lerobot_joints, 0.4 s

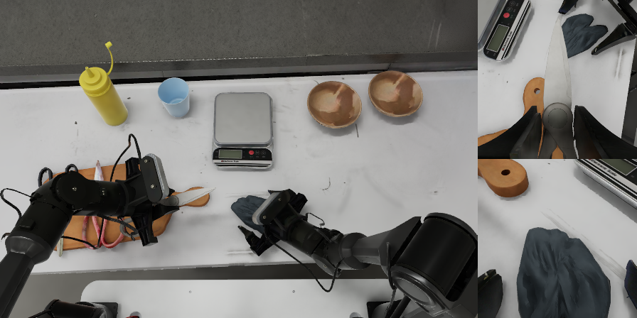R joints 48 100 -19 2 -38 -1, 226 -38 16, 51 57 -65, 75 -67 0, 98. L joints -9 68 -40 -42 54 87, 212 139 148, 21 -56 -80, -96 -27 -6, 25. Camera -3 -4 863, 39 1 -92, -1 -100 -1
{"right_j1.pos": 48.4, "right_j2.pos": 100.3, "right_j3.pos": -19.3, "right_j4.pos": 2.3, "right_j5.pos": -38.4, "right_j6.pos": -0.6, "right_grip.pos": 99, "left_j1.pos": -8.8, "left_j2.pos": 68.0, "left_j3.pos": -39.6, "left_j4.pos": -42.2, "left_j5.pos": 54.1, "left_j6.pos": 87.1, "left_grip.pos": 25}

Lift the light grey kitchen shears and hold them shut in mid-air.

{"right_j1.pos": 48.4, "right_j2.pos": 100.3, "right_j3.pos": -19.3, "right_j4.pos": 2.3, "right_j5.pos": -38.4, "right_j6.pos": -0.7, "right_grip.pos": 100, "left_j1.pos": -8.5, "left_j2.pos": 68.1, "left_j3.pos": -39.7, "left_j4.pos": -46.0, "left_j5.pos": 54.5, "left_j6.pos": 87.8, "left_grip.pos": 0}
